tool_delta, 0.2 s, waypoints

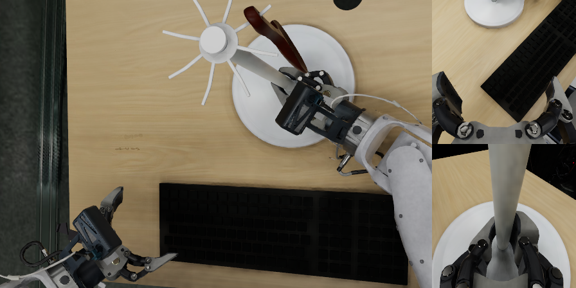R -169 821 93, -82 17 54, 54 -4 84, 18. L -352 732 -128, 61 57 55, 67 0 -74, 126. Camera 877, -32 95 -1, 95 32 0

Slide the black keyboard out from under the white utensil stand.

R497500502500500500482 L500500500500500500500
